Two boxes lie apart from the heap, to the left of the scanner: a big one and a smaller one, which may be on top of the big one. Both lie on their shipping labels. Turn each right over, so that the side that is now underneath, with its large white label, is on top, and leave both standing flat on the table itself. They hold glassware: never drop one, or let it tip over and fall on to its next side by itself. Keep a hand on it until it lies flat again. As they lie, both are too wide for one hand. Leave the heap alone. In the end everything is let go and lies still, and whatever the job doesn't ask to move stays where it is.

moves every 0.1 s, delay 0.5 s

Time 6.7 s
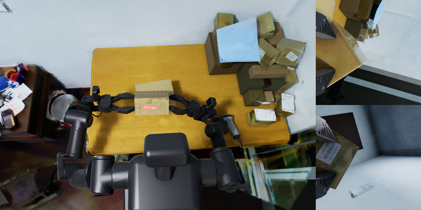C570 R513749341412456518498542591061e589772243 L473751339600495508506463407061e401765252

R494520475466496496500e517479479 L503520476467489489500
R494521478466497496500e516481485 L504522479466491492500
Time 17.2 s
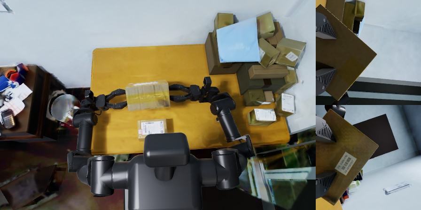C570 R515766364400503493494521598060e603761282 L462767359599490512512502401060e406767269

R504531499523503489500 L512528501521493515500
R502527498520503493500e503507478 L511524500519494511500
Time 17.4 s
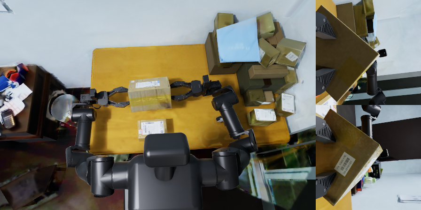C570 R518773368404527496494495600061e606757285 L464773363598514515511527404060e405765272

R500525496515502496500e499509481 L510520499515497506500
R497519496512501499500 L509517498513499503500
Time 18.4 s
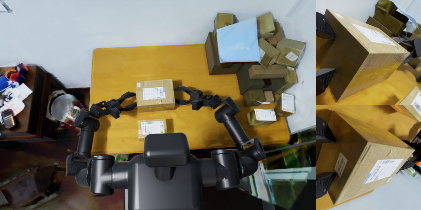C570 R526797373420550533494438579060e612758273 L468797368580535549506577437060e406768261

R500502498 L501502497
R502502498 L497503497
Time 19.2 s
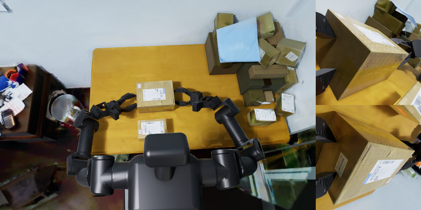C570 R526800372419549532494438578060e611758273 L467800367581533549506578438060e406768262

R531473504500500499509 L475471497500501501509
R524481502 L482480498
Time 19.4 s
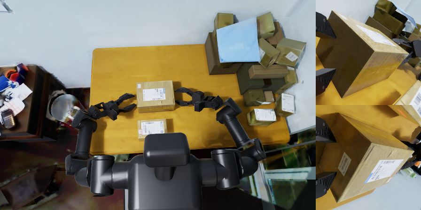C570 R530798372419549532494438579068e613757273 L463798367581533549506578438068e403767262

R512491500 L492490498
R505498500 L497497498
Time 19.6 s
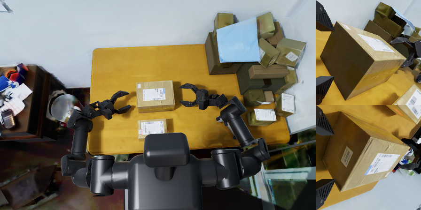C570 R536790373419548532494438578098e617753272 L456791366581533549506578437099e399764261

R500501498 L501501498
hold
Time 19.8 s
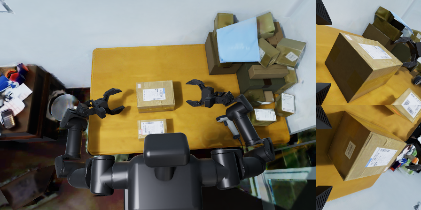C570 R542784374419549532494438578108e620750272 L450784366581533549506578438108e396761260

hold
hold
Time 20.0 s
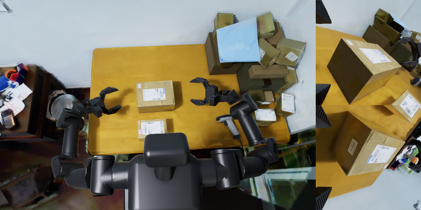C570 R545782374419549532493438578108e621748272 L449782366581533549506578438108e395760260

hold
hold
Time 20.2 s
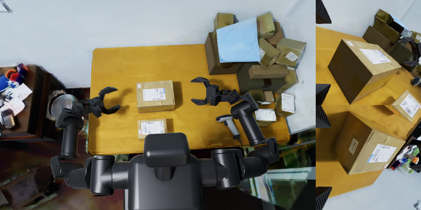C570 R545782374419549532493438578108e622748272 L448782366581533549505578437108e394759260

hold
hold
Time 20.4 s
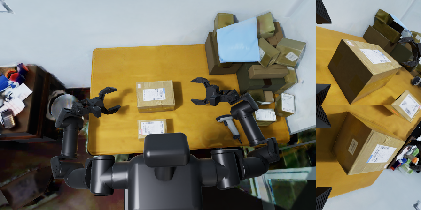C570 R545782374419549532493438578108e622748272 L448782366581533549505578437108e394759260

hold
hold
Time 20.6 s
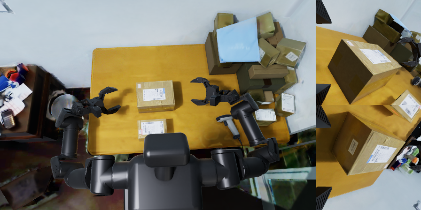C570 R545782374419549532493438578108e622748272 L448782366581533549505578437108e394759260

hold
hold
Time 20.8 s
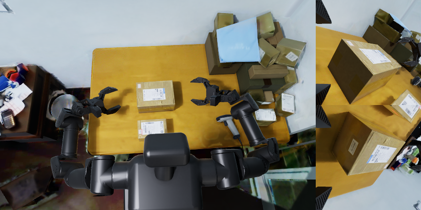C570 R545782374419549532493438578108e622748272 L448782366581533548505578437108e394759260

hold
hold
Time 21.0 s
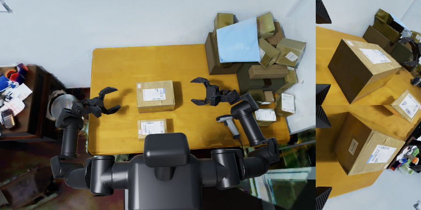C570 R545782374419549532493438578108e622748272 L448782366581533548505578437108e394759260

hold
hold
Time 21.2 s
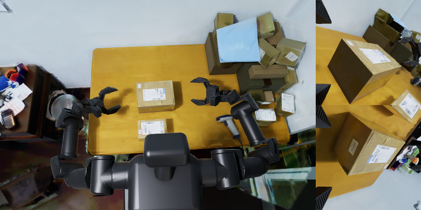C570 R545782374419549532493438578108e622748272 L448782366581533548505578437108e394759260

done
